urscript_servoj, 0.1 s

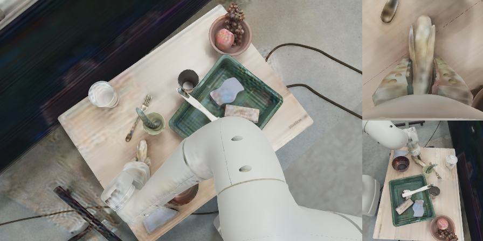R joints 32 55 40 88 -60 63 -224, 574 202 15, 24 -19 -95, -63 -78 0, 26. Camera 535 35 888, 8 -5 -100, -63 -78 -1
servoj([0.5596, 0.9522, 0.6910, 1.5282, -1.0429, 1.1045, -3.9059])
rq_move(209)

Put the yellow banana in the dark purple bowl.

servoj([0.5587, 0.9455, 0.6920, 1.5299, -1.0371, 1.1070, -3.9097])
rq_move(255)
